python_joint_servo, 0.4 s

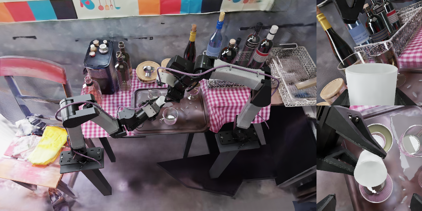R joints 68 90 95 -66 0 -1, 138 -48 266, 18 46 -87, 93 -36 1, 62. L joints -78 100 29 76 -21 28, 150 -11 195, 55 -83 7, -73 -52 -44, 34. Camera -446 76 1081, 54 -7 -84, -13 -99 0
right.servo_j([1.195, 1.574, 1.666, -1.149, -0.004, -0.012])
right.gripper.move(0.062)
left.servo_j([-1.362, 1.753, 0.508, 1.322, -0.369, 0.488])
left.gripper.move(0.034)

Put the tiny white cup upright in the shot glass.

right.servo_j([1.206, 1.598, 1.626, -1.076, 0.011, 0.001])
left.servo_j([-1.363, 1.753, 0.508, 1.320, -0.369, 0.488])
left.gripper.move(0.000)
